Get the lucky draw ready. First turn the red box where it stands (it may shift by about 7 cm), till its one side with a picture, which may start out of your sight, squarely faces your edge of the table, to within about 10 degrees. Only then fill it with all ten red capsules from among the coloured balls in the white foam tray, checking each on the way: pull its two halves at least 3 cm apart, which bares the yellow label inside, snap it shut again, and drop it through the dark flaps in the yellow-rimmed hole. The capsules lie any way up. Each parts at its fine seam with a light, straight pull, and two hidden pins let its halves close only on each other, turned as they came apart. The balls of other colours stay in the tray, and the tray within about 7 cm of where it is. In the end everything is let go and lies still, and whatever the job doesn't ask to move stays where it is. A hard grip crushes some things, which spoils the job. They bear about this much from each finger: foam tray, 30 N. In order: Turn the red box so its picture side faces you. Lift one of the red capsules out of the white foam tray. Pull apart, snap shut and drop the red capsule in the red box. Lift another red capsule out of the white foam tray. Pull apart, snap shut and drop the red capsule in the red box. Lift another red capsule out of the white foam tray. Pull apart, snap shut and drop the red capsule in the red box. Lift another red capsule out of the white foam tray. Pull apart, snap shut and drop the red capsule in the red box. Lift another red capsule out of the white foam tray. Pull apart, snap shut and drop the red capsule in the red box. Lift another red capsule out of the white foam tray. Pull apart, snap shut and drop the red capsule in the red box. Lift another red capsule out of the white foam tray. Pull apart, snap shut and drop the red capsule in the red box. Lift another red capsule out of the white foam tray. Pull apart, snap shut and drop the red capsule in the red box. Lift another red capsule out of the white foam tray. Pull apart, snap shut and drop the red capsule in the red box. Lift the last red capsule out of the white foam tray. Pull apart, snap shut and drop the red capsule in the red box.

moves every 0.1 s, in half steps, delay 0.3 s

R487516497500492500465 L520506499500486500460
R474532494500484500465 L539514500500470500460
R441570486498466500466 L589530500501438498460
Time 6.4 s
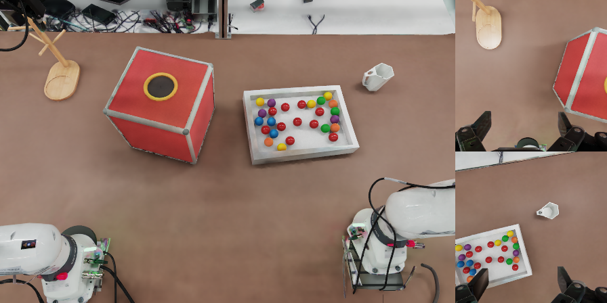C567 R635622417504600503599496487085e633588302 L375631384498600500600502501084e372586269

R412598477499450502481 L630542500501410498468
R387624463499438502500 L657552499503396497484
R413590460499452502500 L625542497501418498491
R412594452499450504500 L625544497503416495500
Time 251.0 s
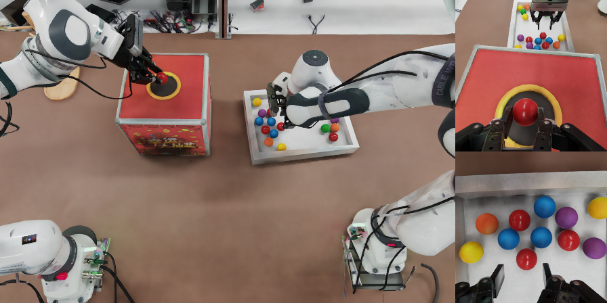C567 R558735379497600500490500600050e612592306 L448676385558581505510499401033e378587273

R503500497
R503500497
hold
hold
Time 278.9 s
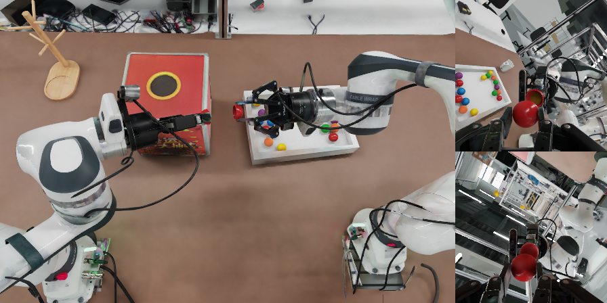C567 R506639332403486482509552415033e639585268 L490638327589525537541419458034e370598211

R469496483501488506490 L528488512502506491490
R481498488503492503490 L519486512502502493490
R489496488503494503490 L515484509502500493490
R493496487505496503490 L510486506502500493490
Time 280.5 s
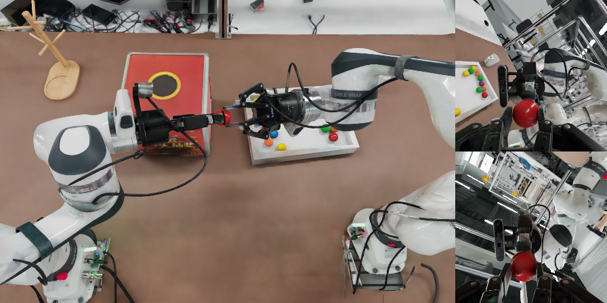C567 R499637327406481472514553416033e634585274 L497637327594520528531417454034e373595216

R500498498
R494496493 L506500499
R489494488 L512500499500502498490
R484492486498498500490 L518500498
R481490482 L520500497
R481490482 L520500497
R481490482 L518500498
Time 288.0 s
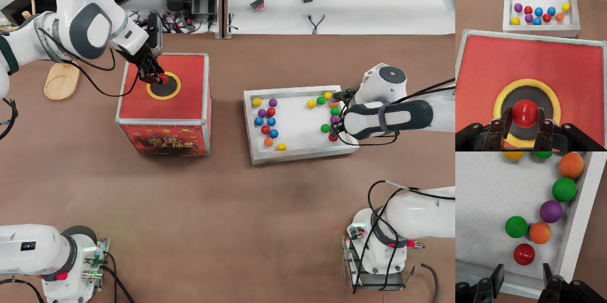C567 R612735366500600500593500536051e629585287 L449677385535594503510500401034e379588276

hold
R499506502 L500498502500500500517
R497516505 L500498502500500500517
R496534507 L500498502500500500517
R494552508 L500498502500500500511
R492562510
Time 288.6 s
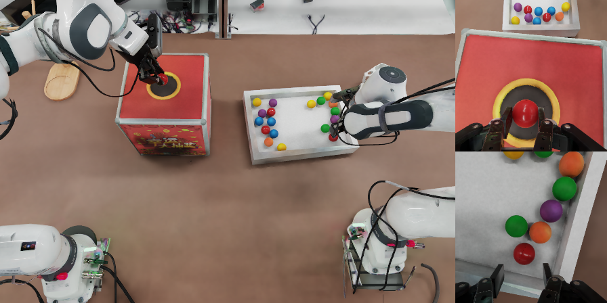C567 R612735366500600499593500536051e629585288 L449677384534594503510500401037e379588276

R492566510
R492556508
R492544510502506501500
R490528511502508501500
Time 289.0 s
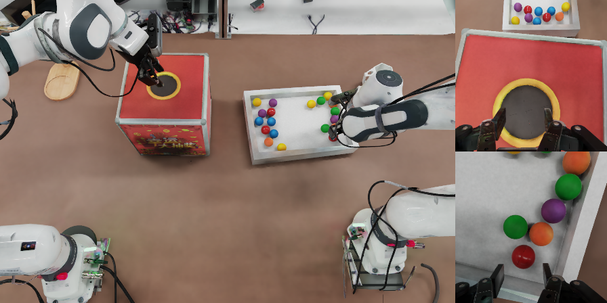C567 R612740366500600499593500538051e628586293 L449677384534594503510500401051e379588276

R492516510502508501500
R492508508504506501500
R492506508504506501500
R493506506504506501500
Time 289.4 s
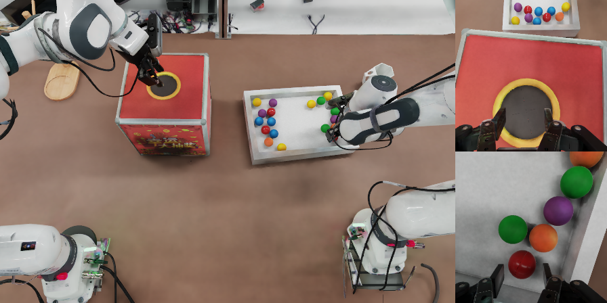C567 R612746366500600498592501538051e628587300 L449677384534594503510500401051e379588276

R493506504502506501500
R494506501
R496506501
R498504500
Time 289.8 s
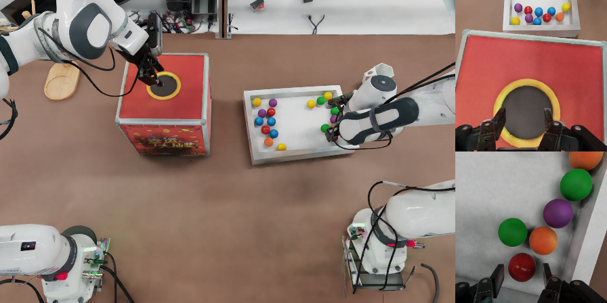C567 R611746367500600499593501537051e628588301 L449676385535594504510500401051e379588276

hold
hold
hold
hold
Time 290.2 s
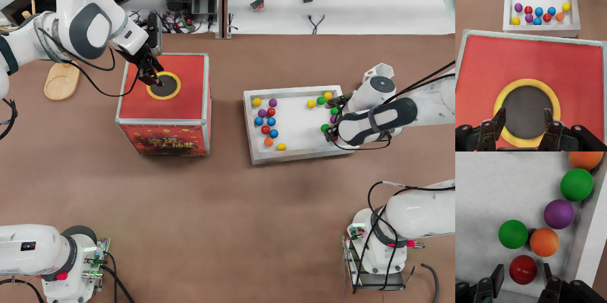C567 R611747367499600500593501536051e628588302 L449676385534594504510500401051e379588276

R500498500500500500460
R500498500500500500460
R500498500500500500460
R500498500500500500466
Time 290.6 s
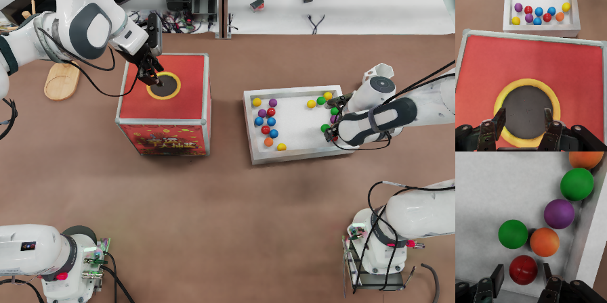C567 R611747367499600500593501536051e628588302 L449676385534594504510500401051e379588276

R500498500500500500466
R500498500500500500466
R500484500 L500488500
R500468500 L500474500
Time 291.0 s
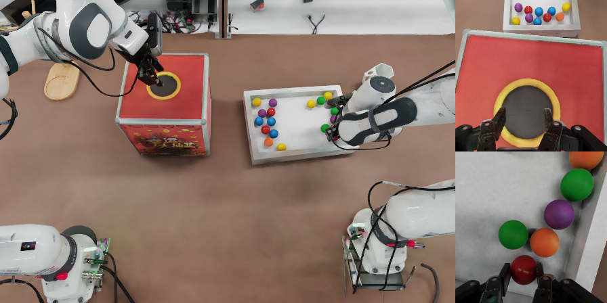C567 R611747367499600500593501536034e628588302 L449676385534594504510500401051e379588276

R498430499 L501446498
R494394493 L500420494
R469364485506490507490 L504412476501500496500
R447348472511480512490 L507414461502500491500
R410350455516468521490 L515434436502500483500
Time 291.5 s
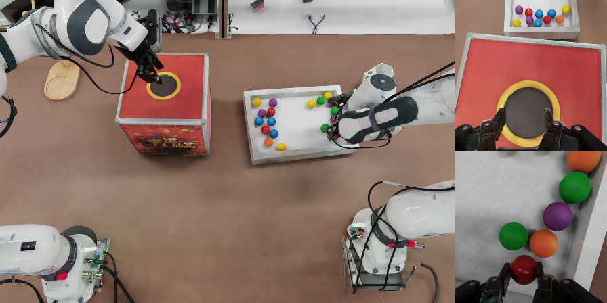C567 R611744368499600499594501535034e628587299 L450673385535594503510500401051e379587275

R385358436519460526490 L522452416500500477500
R371370423520456530490 L525470403502502475500
R370378420521454532490 L521480396504502474500
R371380421521452534490 L519484396506502474500
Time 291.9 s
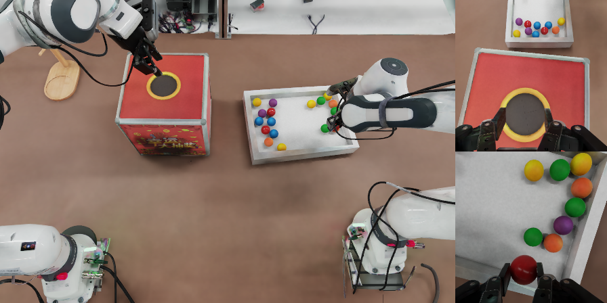C567 R602725368494600503591504541034e630585279 L452661382539592504511500401051e380586270

R371382423519452534490 L516484399508500473500
R370382426520452536490 L517482405510500473500
R370382426518450537490 L516484407510498473500
R368382428518450537490 L517484413510498473500
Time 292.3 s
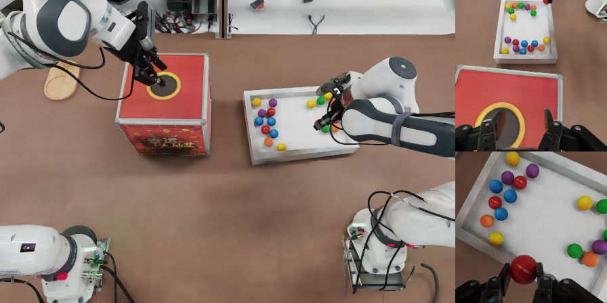C567 R581707361479597511579510560034e638587259 L458656368550587502510497401051e380585257

R367380431518450537490 L516486417510498473500
R363376434518450537490 L512488425510496475500
R361376438518450537490e553508515 L509490432511496477500
R359376441518452537490e541500531 L509492438509496479500
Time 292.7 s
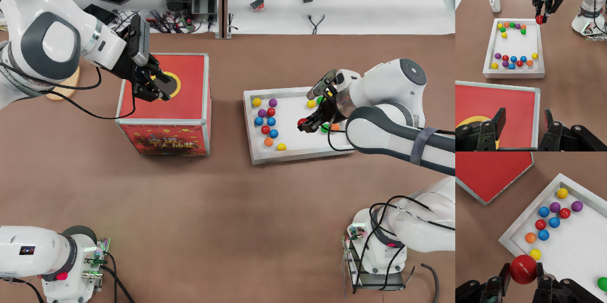C567 R561691352462591514562514577034e649591251 L462653355561579502509496400051e379586243

R360376445520452536490 L508492440509496479500
R361378447520452536490 L508492442509496479500
R359380447519452534490 L509492444509496479500
R355386450517452535490 L509492444509496479500
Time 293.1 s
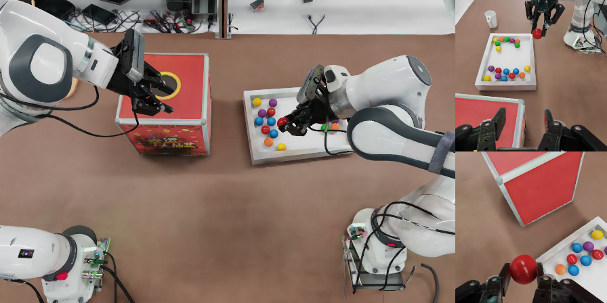C567 R540674343445582511540514590034e656592253 L466650345568573503509497400051e376588233

R350390456517452533490 L507492445509496479500
R352396461516454531490 L511496448509496479500
R355400467516456529490 L514500451509494479500
R381420477512466524490 L534520464510494483500
